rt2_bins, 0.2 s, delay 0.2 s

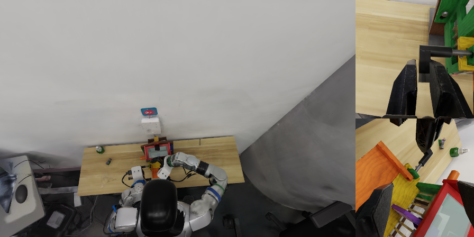R 236 53 202, -1 73 -69, 43 62 65, 64. L 219 140 144, 68 14 -72, 17 -99 -3, 11. Camera 30 -40 1205, 43 -2 -90, -1 -100 2

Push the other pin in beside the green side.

0 128 128 128 128 128 128 53 127 132 128 128 128 127 255
